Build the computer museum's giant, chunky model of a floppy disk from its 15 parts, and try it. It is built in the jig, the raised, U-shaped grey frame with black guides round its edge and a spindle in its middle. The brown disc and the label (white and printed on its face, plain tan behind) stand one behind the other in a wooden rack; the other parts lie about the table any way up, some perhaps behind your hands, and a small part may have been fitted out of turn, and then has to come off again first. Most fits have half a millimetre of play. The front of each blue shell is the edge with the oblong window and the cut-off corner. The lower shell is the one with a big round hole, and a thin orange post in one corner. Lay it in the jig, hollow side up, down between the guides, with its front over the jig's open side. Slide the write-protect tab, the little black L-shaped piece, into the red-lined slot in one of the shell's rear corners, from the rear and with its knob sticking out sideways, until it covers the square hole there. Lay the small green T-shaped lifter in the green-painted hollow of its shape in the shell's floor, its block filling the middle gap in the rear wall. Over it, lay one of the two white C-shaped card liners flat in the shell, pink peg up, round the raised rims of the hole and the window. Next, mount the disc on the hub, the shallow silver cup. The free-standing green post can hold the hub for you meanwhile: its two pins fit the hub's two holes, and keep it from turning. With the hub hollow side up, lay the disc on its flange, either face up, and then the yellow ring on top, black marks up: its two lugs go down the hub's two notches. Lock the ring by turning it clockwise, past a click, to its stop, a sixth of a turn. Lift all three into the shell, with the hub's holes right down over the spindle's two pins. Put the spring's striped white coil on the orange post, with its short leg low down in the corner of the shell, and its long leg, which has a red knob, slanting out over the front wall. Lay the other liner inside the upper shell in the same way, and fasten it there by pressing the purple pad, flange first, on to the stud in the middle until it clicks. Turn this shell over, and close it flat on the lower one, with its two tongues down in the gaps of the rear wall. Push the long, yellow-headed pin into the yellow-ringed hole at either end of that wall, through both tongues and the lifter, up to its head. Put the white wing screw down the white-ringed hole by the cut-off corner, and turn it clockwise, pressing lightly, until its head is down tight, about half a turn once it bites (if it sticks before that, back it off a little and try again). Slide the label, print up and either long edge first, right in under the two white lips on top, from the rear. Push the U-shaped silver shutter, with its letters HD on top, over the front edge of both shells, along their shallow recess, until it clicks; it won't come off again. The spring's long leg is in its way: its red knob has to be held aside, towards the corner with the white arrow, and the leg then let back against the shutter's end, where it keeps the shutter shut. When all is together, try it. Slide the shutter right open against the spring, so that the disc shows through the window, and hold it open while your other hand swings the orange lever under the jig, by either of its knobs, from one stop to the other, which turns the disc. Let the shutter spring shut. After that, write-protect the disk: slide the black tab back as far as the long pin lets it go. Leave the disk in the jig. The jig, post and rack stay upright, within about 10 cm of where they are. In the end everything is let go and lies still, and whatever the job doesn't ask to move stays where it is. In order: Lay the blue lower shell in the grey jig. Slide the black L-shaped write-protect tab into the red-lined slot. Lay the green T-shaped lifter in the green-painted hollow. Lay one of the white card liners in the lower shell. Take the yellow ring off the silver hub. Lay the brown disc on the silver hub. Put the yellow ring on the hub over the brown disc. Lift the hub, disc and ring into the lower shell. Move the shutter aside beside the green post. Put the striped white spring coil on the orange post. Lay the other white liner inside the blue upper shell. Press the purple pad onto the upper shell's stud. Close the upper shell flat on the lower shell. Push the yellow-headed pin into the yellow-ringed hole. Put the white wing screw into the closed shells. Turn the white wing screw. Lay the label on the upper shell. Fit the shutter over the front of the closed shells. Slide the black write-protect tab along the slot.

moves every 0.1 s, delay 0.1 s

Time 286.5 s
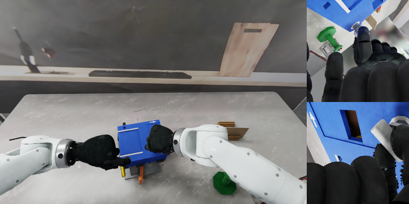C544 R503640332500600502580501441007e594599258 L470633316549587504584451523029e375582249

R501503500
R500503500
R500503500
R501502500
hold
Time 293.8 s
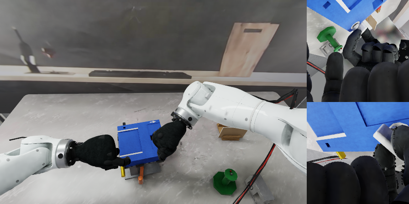C544 R506641332500600501580500561008e577568293 L470633316549587504584451523029e375582249

hold
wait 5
R499501499500508500496
R499501499500517500496
R499500497500520500496
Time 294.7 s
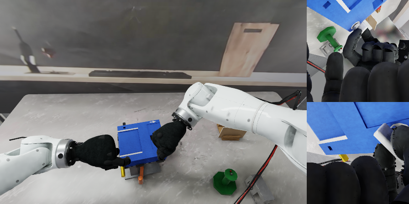C544 R505641332499600500586500550007e581569291 L470633316549587504584451523030e375582249

R499500497500519500497
R499500497500519500497
R499500497500519500497
R498500498500519500497
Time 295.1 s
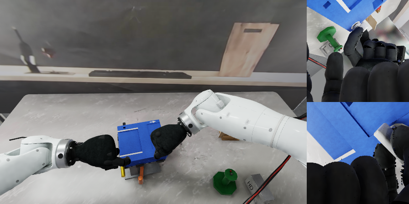C544 R505641332500600500596500527007e590572284 L470633316549587504584451523030e375582249

R498500498500519500497
R498500498500519500497
R498500498500520500497
R498500498500520500497e512505485
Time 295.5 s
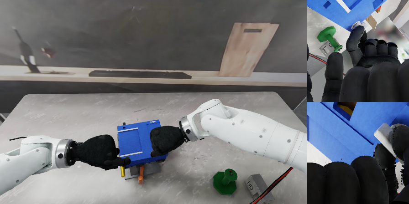C544 R504641332500600500600500494007e596577276 L470633316549587504584451523030e375582249

R498500498501519500497e510505486
R498500498501519500497
R498500498500519501497
R498500498500519500497
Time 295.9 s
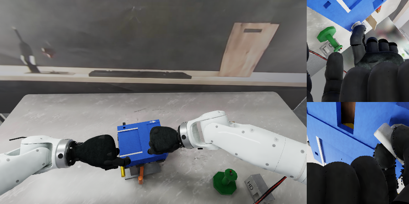C544 R504641332500600501594501465007e599580271 L470633316549587504584451523030e375582249

R498500498500519500497
R498500498500519500497
R498500499500519500497
R497500499500520500497
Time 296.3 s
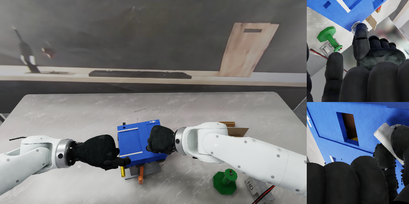C544 R504642333500600501580500440007e599584268 L470633316549587504584451523030e375582249

R497500499499520501497
R498500499499519501497
R498500499500519500497
R498500500500519500497
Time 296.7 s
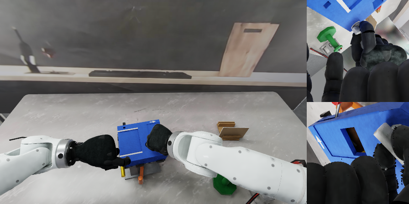C544 R503642333500600501559501419007e596589268 L470633316549587504584451523030e375582249

R497500500500519501497
R498500500500520500497e482519501
R498500500500520500497e479519502
R498500500499520501497
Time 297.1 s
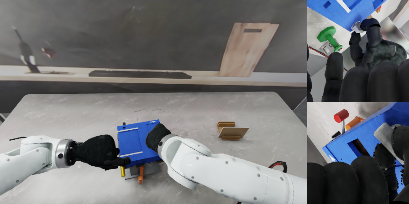C544 R503642333501600501533501406007e589595269 L470633316549587504584451523030e375582249

R498500501499519501497
R498500501500519501497
R498500502500520500497
R499500502500520500497
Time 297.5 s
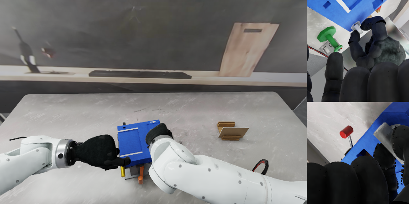C544 R503642334500600501505501400007e581600271 L470633316549587504584451523030e375582249

R499500502500519500497
R500500500500500500497
R500500500500500500497
R501499500500504500497
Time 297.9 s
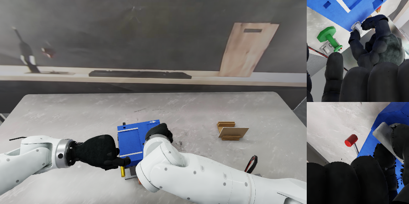C544 R503642334500600501494501400006e576602273 L470633316549587504584451523030e375582249

hold
hold
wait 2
R501499500500500500514
R501499500500500500507
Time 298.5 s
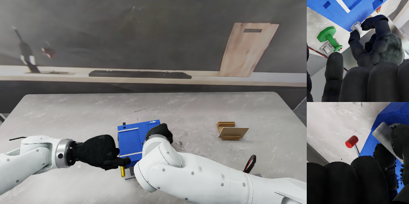C544 R503642334500600501491501400006e575602273 L470633316549587504584451523030e375582249

hold
hold
hold
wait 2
R501497500501500500520
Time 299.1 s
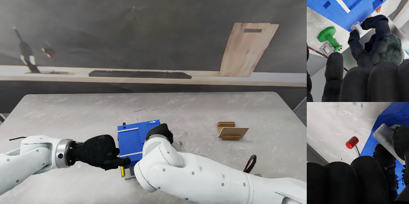C544 R503642334500600501491501400010e575602273 L470633316549587504584451523030e375582249

R503496500501500500520
R504496499500500500510
R504497499
R502490500
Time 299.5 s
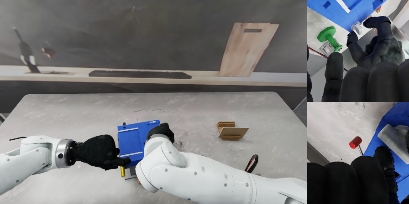C544 R504641334500600501491501400025e576601273 L470633316549587504584451523030e375582249

R501484500
R499480501
R500481500
R500488500e498502499
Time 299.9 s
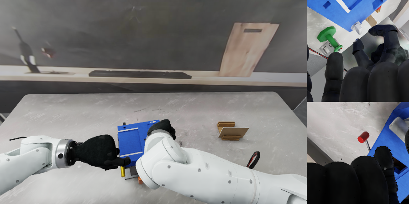C544 R505634334500600501490501400025e576600274 L470633316549587504584451523030e375582249

R499495501e498504497
hold
hold
hold
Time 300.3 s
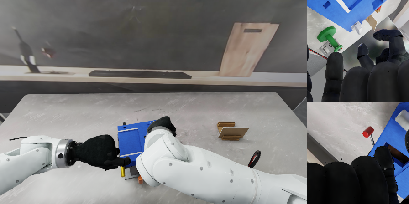C544 R505633334500600501491501400025e580599272 L470633316549587504584451523030e375582249

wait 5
R529501504501499500500
R559502508
R574500514501499500500
R572496517
R572495522501499499500
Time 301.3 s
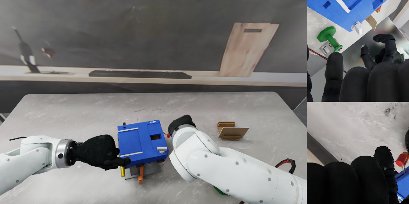C544 R530633339499600501494501400025e596593263 L470633316549587504584451523030e375582249

R571495525e535476469
R570498529502500500500e527479473
R571502530
R571507532501500499500
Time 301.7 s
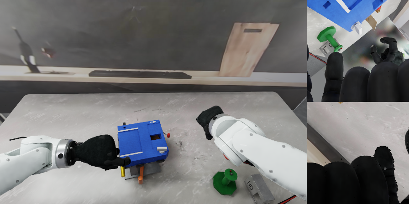C544 R557633350499600503496503400025e608584253 L470633316549587504584451523030e375582249

R569510534
R567516535
R565519537500500499500
R552528530
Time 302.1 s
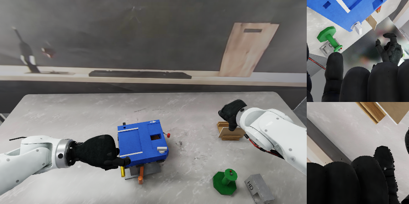C544 R582639363500600503499503400025e610581252 L470633316549587504584451523030e375582249

R539535523
R519525511
R508509503
R501498502
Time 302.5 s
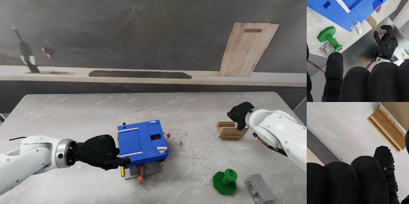C544 R592648369501600503498503400025e607583255 L470633316549587504584451523030e375582249

R499498502
R499498501
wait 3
R501509501499500501500
R501517502497500501500
R501517500496501500500
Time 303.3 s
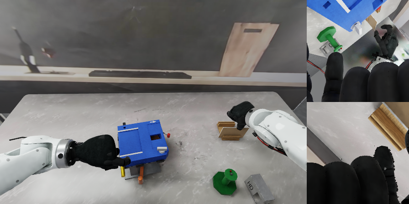C544 R592651369500600502498502400025e607584256 L470633316549587504584451523030e375582249

R501513500
R501512500
R501512500
R500511499
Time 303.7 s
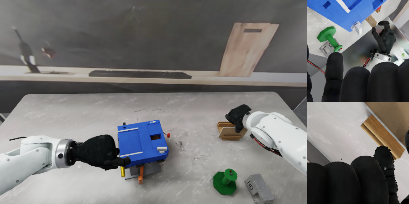C544 R592655370500600500497500400025e605586258 L470633316549587504584451523030e375582249

R500508499
R498507499500500500487
R497506500500500500487
R496507499500500500486
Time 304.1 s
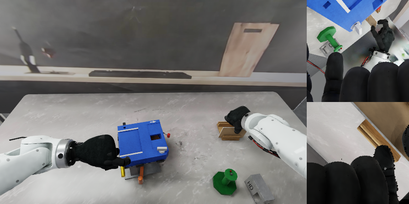C544 R591657370500600501497501400015e604587258 L470633316549587504584451523030e375582249

R496507499500500500493
R498506499499500500495
R498505499
R499504498
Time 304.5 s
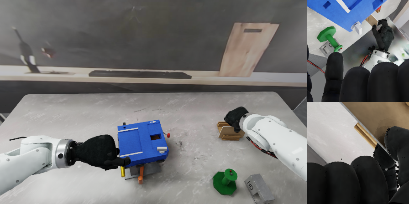C544 R591658371500600501497501400001e603587258 L470633316549587504584451523030e375582249

R499504498
R499504498
R499504498
R499504498
R499504498
R499504498
R499504498
R499504498
R499504498
R499504498
R499499498
R500494499
R500484500
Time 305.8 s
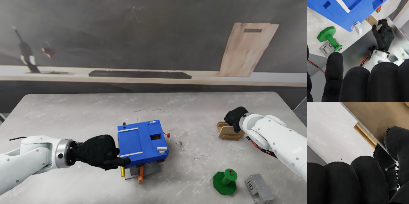C544 R591658370500600500497500400000e604587258 L470633316549587504584451523030e375582249

R500474501
R499470501
R499470501
R499482501
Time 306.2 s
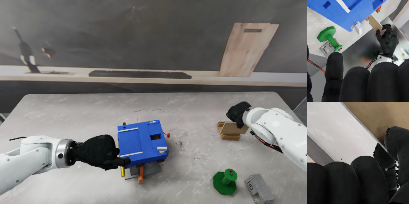C544 R591649370500600499497499400000e606584257 L470633316549587504584451523030e375582249

R499492501
hold
hold
hold
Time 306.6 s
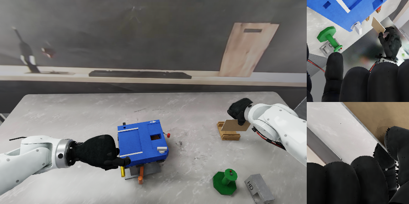C544 R590645370500600500497500400000e607583257 L470633316549587504584451523030e376582249

hold
L498497504485496500500
L497495509469492499500
L496493515465490499500
L496493515466490500500
L495493515466490500500
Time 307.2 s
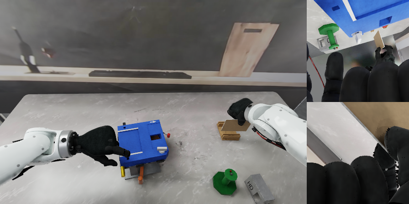C544 R590645370500600500497500400000e607583257 L469631320553579468578470555030e377584253

L495492515466491500500
R475488491507490507500 L494495514466491500500
R449475483514480513500 L495495514466491500500
R438468477515475515500 L495496515465491501500
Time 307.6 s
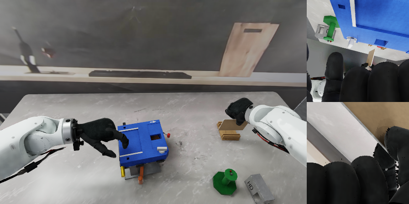C544 R581640368490599509511511401000e610581253 L468627325561553441568502573030e380583259

R438468475515475515500 L495496515465491501500
R440467476515476514500 L494496515465491501500
R440468475514477514500 L494496514464490500500
R440467476514477514500 L495495514465490500500
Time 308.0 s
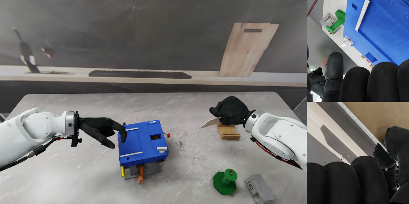C544 R555626358464590522538536415000e613578246 L466624331570518431558541570030e382582266

R440468477514477514500 L495496514465491500500
R439470478514478514500 L495495514464491500500
R437471479514478514500 L495495514464490500500
R435473480513478514500e480530514 L495494514465490500500
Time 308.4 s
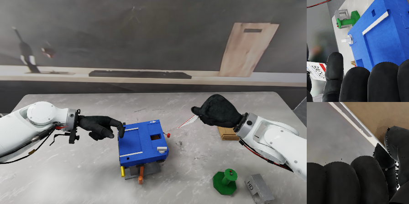C544 R530613349439576524553561441000e610583248 L464621336579483442550573547030e386582270

R435474482513479514500e474533519 L496494513465490499500
R435476484513480514500 L496494513465490499500
R434480485513480513500 L496495512464490500500
R436486488511482512500 L496494513464490499500
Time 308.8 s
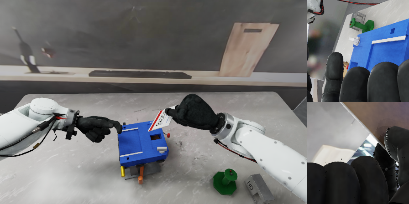C544 R503603341420558515553580471000e599594256 L463619341586458470547588510030e388582273

R439491491510484510500 L496494512465491499500
R456501497506491505500 L497497507480495500500
R472509502 L499499503495498500500
R488508503
